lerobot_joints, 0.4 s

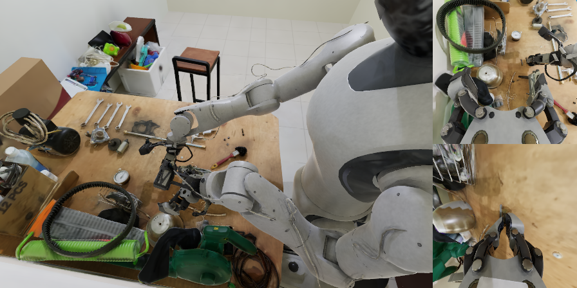R joints -33 -89 53 -35 -29 6 52, 581 -1 29, 30 54 -79, 10 -84 -53, 4. L joints 81 -89 -72 -123 95 12 -67, 479 137 228, 83 -8 -56, -9 -100 1, 120. Camera 304 355 812, 9 -57 -82, -99 -15 0
{"right_j1.pos": -32.9, "right_j2.pos": -89.1, "right_j3.pos": 53.4, "right_j4.pos": -35.2, "right_j5.pos": -29.4, "right_j6.pos": 5.6, "right_j7.pos": 51.7, "right_grip.pos": 3, "left_j1.pos": 80.9, "left_j2.pos": -89.3, "left_j3.pos": -72.0, "left_j4.pos": -122.6, "left_j5.pos": 94.8, "left_j6.pos": 11.6, "left_j7.pos": -66.6, "left_grip.pos": 99}

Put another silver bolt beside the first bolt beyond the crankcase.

{"right_j1.pos": -31.0, "right_j2.pos": -91.8, "right_j3.pos": 53.1, "right_j4.pos": -29.1, "right_j5.pos": -29.7, "right_j6.pos": 3.4, "right_j7.pos": 49.4, "right_grip.pos": 0, "left_j1.pos": 80.9, "left_j2.pos": -89.3, "left_j3.pos": -72.0, "left_j4.pos": -122.6, "left_j5.pos": 94.8, "left_j6.pos": 11.6, "left_j7.pos": -66.6, "left_grip.pos": 100}
